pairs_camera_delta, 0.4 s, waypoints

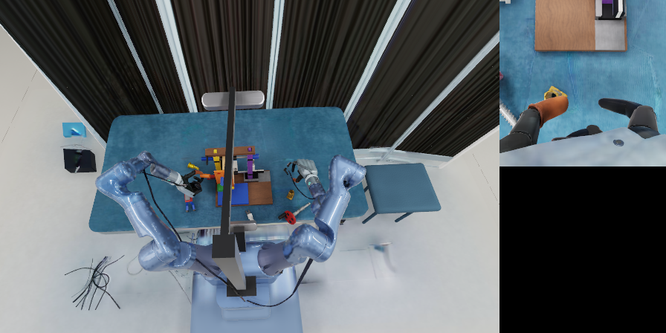R 210 41 1260, -47 42 78, -4 -89 45, 33, tips 2 100 113, -8 128 135, -13 79 74, -29 85 66, -47 88 59. L -219 37 1226, 68 -59 44, 11 67 74, 16, tips -3 104 108, 14 122 133, 23 76 91, 36 82 75, 55 87 71. Camera 1265, -1 -48 -88

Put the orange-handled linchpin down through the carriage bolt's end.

R: position x=+0 y=+0 z=+0 rotation rx=+0.0 ry=-0.1 rz=-0.1 grip=+6 thumb thumb_x=+0 thumb_y=+0 thumb_z=+0 index index_x=+0 index_y=+0 index_z=+0 ring ring_x=+0 ring_y=+0 ring_z=+0 little little_x=+0 little_y=+0 little_z=+0 | L: position x=+12 y=-25 z=+50 rotation rx=-1.7 ry=-9.8 rz=-5.4 grip=-16 thumb thumb_x=+0 thumb_y=+0 thumb_z=+0 index index_x=+0 index_y=-1 index_z=+0 ring ring_x=+0 ring_y=+0 ring_z=+0
